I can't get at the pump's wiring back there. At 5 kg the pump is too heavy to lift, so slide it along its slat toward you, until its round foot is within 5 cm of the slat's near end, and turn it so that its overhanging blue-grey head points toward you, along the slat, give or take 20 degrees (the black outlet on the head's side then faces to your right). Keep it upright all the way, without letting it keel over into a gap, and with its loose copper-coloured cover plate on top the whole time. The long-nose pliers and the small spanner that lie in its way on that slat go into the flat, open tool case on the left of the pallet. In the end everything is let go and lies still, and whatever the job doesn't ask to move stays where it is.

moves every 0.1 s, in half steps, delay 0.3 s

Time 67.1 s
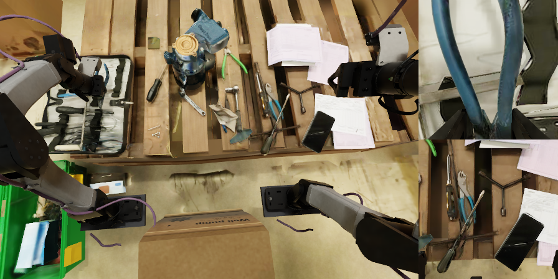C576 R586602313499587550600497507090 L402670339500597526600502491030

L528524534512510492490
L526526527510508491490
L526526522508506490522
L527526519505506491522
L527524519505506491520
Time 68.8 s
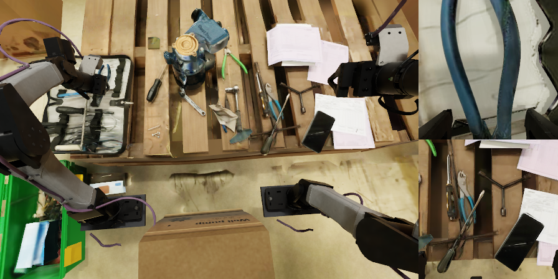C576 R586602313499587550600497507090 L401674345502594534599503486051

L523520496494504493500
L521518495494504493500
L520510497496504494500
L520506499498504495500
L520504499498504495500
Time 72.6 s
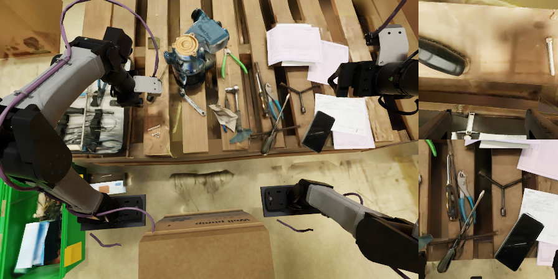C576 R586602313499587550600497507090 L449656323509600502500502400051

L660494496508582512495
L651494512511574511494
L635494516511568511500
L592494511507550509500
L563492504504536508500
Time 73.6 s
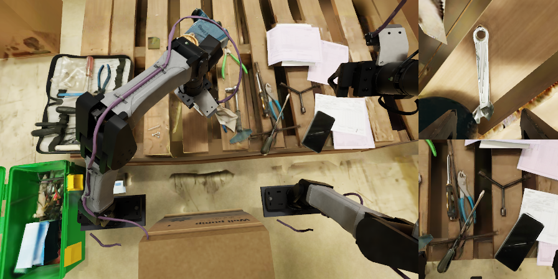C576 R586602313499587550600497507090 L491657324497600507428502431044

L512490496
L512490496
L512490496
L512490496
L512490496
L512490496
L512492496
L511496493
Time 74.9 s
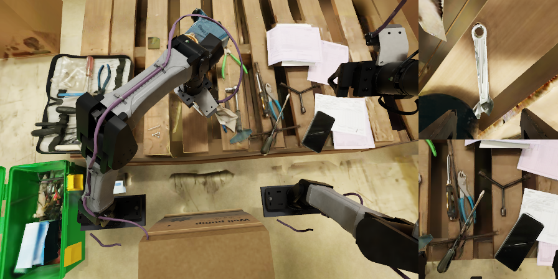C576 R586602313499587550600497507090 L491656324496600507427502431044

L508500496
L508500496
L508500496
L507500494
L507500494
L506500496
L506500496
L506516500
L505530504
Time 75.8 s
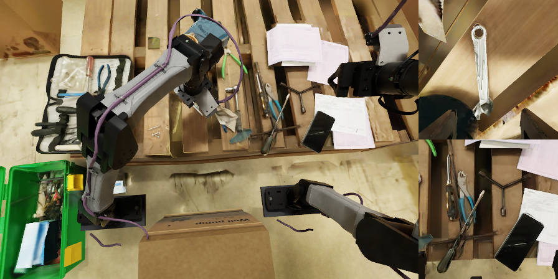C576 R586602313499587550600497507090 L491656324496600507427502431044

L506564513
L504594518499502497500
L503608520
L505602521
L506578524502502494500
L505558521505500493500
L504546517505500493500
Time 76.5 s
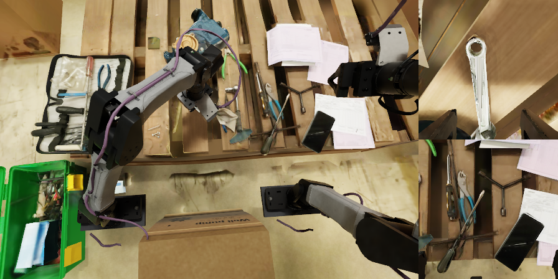C576 R586602313499587550600497507090 L492671325495600504426499433044

L500544511
L501536509
L498530506
L497520503499498497494
L497520503499498497494
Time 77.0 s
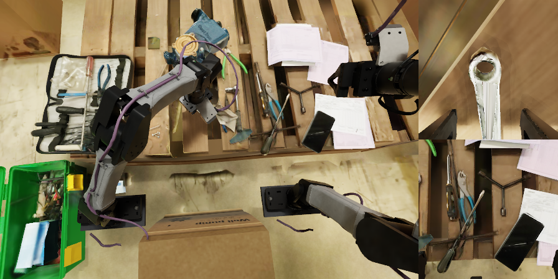C576 R586602313499587550600497507090 L493680327497600506425502433044

L499516504499498497483
L499510504501498498486
L499510504501498498468
L500510504501498498475
L499512504499498497485
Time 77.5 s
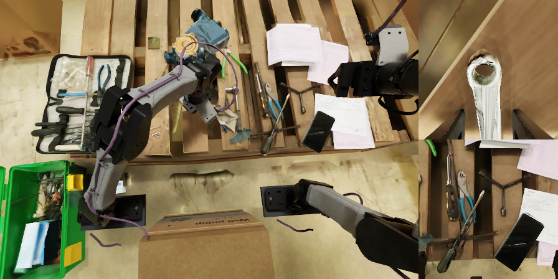C576 R586602313499587550600497507090 L492680327496600506425501433026

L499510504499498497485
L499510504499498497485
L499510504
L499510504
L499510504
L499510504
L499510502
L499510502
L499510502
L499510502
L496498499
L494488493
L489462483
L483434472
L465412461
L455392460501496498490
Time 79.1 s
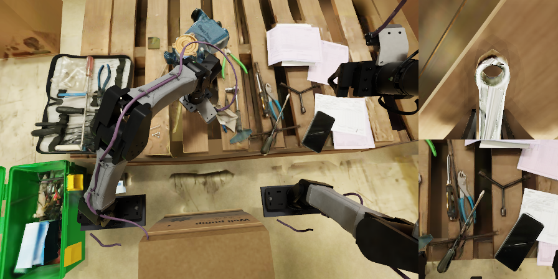C576 R586602313499587550600497507090 L493680327497600506425502433016

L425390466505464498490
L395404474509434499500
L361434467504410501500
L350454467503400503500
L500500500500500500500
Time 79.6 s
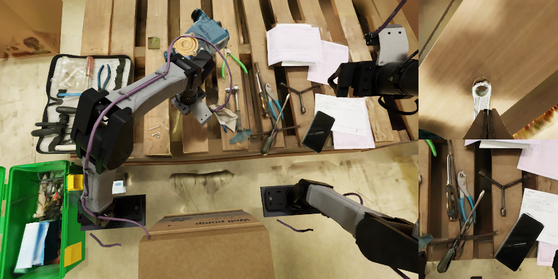C576 R586602313499587550600497507090 L483667321498600504434502425000

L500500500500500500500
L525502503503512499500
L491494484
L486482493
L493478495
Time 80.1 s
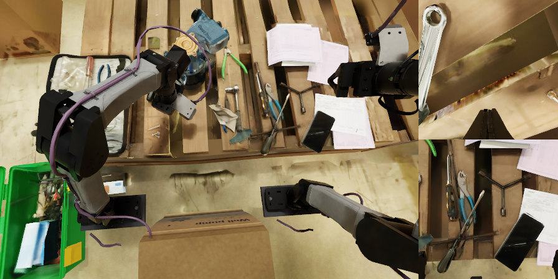C576 R586602313499587550600497507090 L472667318496600500452498412000

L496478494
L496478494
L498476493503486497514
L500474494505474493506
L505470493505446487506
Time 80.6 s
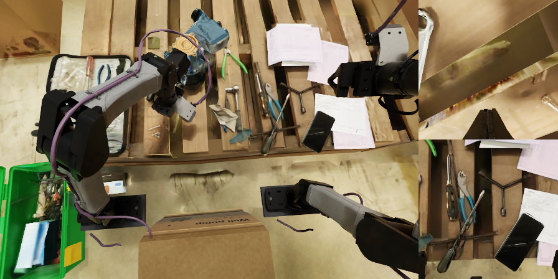C576 R586602313499587550600497507090 L470668318496600499453497412000

L507472492505422481500
L513470494507404477508
L516468497508394473506
L521468501510390472509
L521470506510388472506
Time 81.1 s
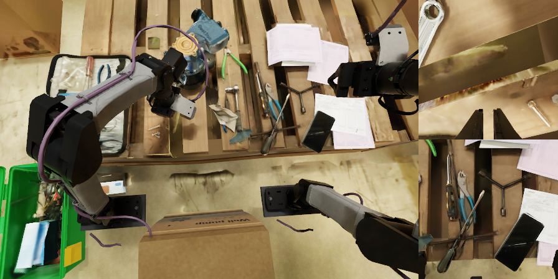C576 R586602313499587550600497507090 L470665316501600501482501402009

L524474511510386472509
L526476516511386470506
L526482521515386471508
L527484525519386471505
L530486533531388475506
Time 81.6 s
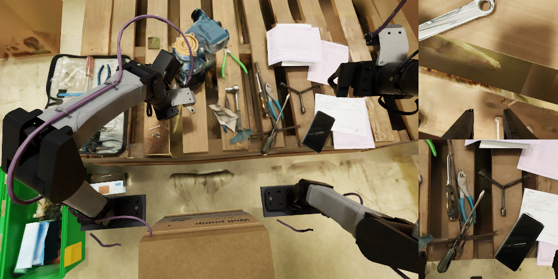C576 R586602313499587550600497507090 L471661315511599510547504412023

L528486540539388481500
L525486548544386484505
L522486555548384486500
L516490559551384485505
L512500560552382487500
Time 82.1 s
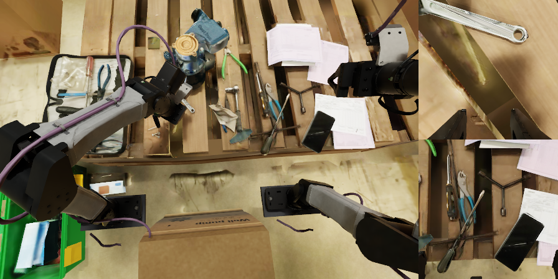C576 R586602313499587550600497507090 L476662315509596527590504457032

L508510559548382490505
L508508559550382491500
L509496557550390491500
L500492547548398492500
L492490533537420497500
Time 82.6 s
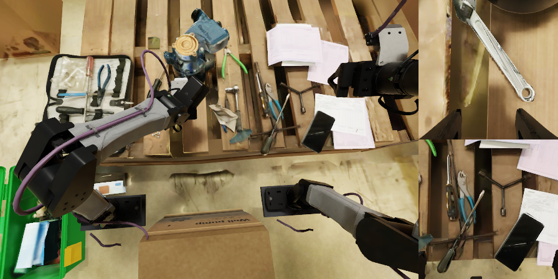C576 R586602313499587550600497507090 L481665321487587548598502522039

L484494520530440500500
L482492508521462506500
L483492504514478507500
L490492505512488509500
L493494506510494508500
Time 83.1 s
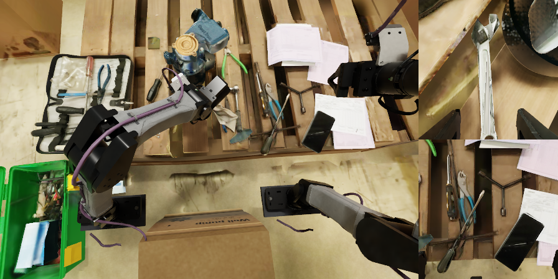C576 R586602313499587550600497507090 L483665328469579553577489562039

L497494507508496507500
L498496506507498509500
L498496506507498509500
L499496508507498509500
L499496508507498509500
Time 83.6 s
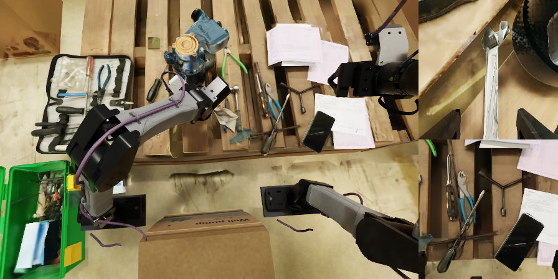C576 R586602313499587550600497507090 L482665327467578553574488566039

L499496508507500509500
L498496506507500509500
L498496506507500509500
L498496506507500509500
L498496506507500509500
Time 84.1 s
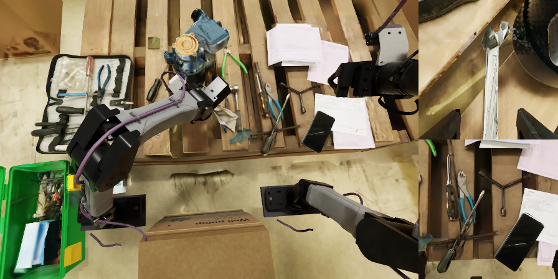C576 R586602313499587550600497507090 L482665327466578553574488566039

L498496506507500509500
L498498506505500508500
L498500506504500506500
L500498504
L500496504
L501496503
L503498503
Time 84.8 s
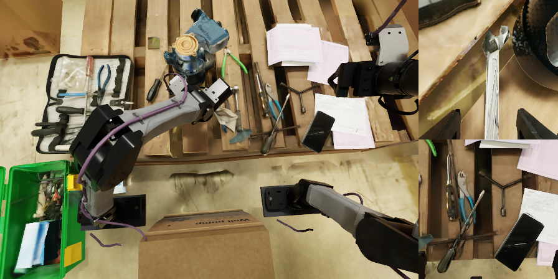C576 R586602313499587550600497507090 L482665328464576554575489566039

L503498503
L503498503
L503498503
L503498503
hold
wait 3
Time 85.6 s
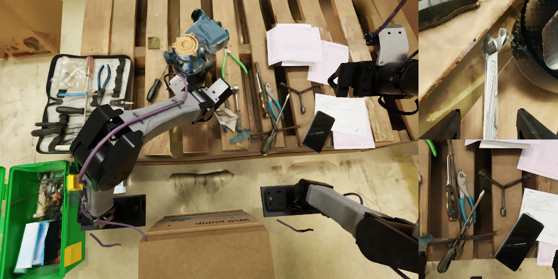C576 R586602313499587550600497507090 L482665328463575555575488565039

L499508504
L495516509
L492534521501500498500
L488550532504502495500
L486558533
L480560531
L486550525
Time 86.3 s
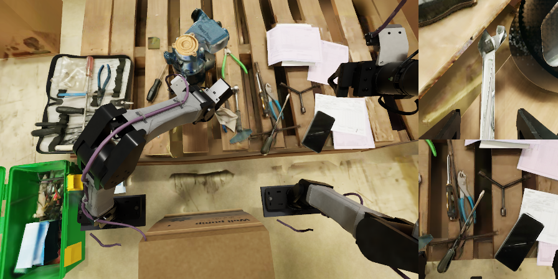C576 R586602313499587550600497507090 L483668330464575556575487565039

L493542519
L493536512
L492534510
L490530505
L489526502
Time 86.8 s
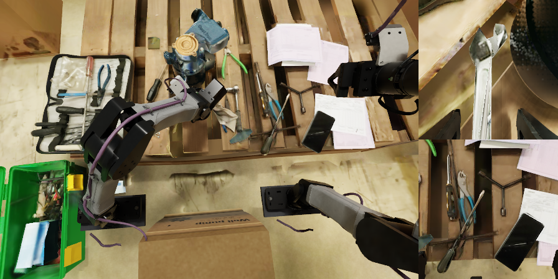C576 R586602313499587550600497507090 L481676335465574558575486565039

L489520500
L490518498
L489516496
L489516496
L489516496
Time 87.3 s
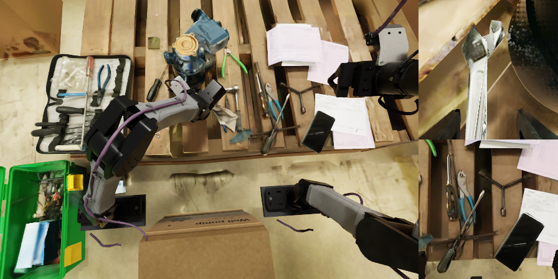C576 R586602313499587550600497507090 L481678336465573558575485564039

L489516496
L489516496
L489516496
L489516496
L489514496
L491514495
L495510496
L500506496
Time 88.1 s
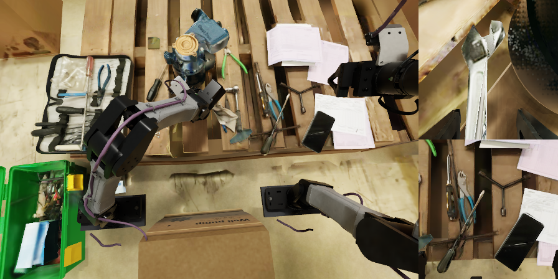C576 R586602313499587550600497507090 L480679336465574558575485564039

L500506496
L501506496
L501506496
L501506496
L500506496
L501506496
L499504497
L501504498
L501504498
